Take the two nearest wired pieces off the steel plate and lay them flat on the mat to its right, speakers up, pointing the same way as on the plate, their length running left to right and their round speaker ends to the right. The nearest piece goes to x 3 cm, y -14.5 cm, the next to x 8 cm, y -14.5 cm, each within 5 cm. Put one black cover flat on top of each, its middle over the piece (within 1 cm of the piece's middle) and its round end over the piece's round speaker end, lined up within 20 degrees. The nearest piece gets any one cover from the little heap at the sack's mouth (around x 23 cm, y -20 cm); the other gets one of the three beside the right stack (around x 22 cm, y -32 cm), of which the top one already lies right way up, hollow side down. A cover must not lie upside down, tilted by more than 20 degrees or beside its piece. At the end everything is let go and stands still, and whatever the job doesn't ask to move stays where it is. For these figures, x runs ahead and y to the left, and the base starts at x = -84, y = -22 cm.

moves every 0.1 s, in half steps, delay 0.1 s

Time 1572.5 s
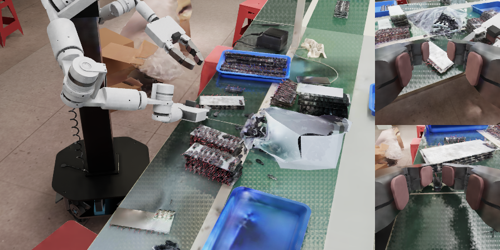C534 R514776695537544582591502458019e408686576 L508739730567546441432504426045e379726843 E500528

hold
hold
hold
hold
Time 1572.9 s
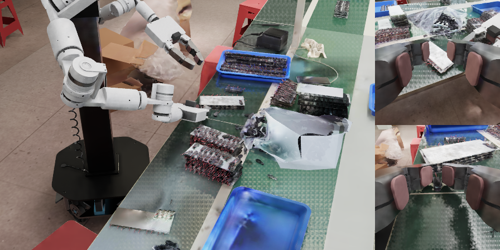C534 R514776695537544582591502458019e408686576 L508739730567546441432504426045e379726843 E500528

hold
hold
hold
hold
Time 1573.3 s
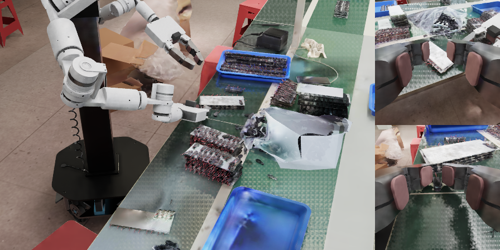C534 R514776695537544582591502458019e408686576 L508739730567546441432504426045e379726843 E500528

hold
hold
hold
hold
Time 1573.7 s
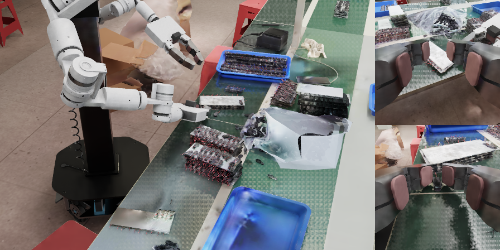C534 R514776695537544582591502458019e408686576 L508739730567546441432504426045e379726843 E500528

hold
hold
hold
hold
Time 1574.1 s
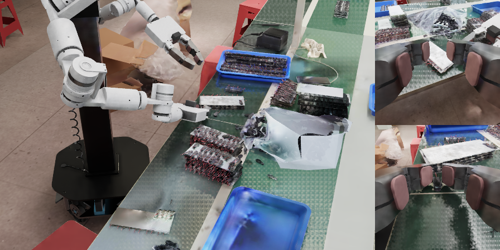C534 R514776695537544582591502458019e408686576 L508739730567546441432504426045e379726843 E500528

hold
hold
hold
hold
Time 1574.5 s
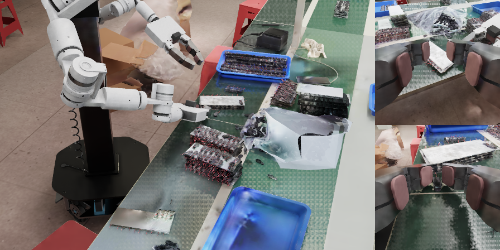C534 R514776695537544582591502458019e408686576 L508739730567546441432504426045e379726843 E500528

hold
hold
hold
hold
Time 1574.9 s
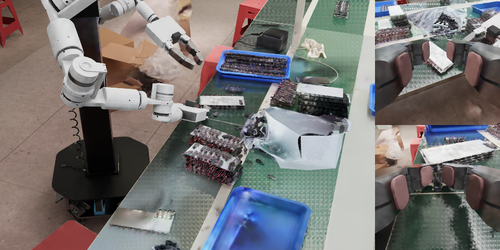C534 R514776695537544582591502458019e408686576 L508739730567546441432504426046e379726843 E500528

hold
hold
hold
hold
